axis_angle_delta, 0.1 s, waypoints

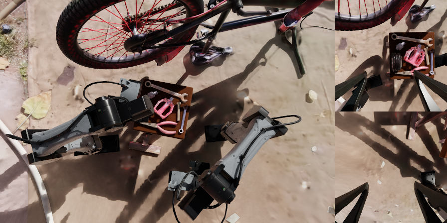R -181 -100 348, -13 14 -98, 96 -21 -16, 97. L 119 90 378, 38 -11 -92, -28 -96 0, 98. Camera -46 -21 1158, 16 -2 -99, -10 -100 0

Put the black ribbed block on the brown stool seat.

done
